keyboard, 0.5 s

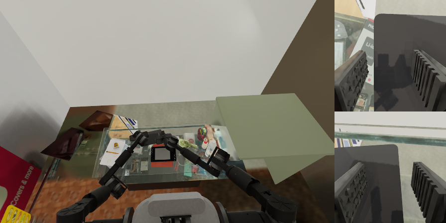R -72 1237 765, -25 57 78, 97 7 25, 42. L -250 1234 730, -4 90 44, 97 -7 25, 40. Camera 1268, -1 77 64, 100 2 0

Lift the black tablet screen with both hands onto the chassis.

R> a1 f5 w1 x1 L> f4 w1
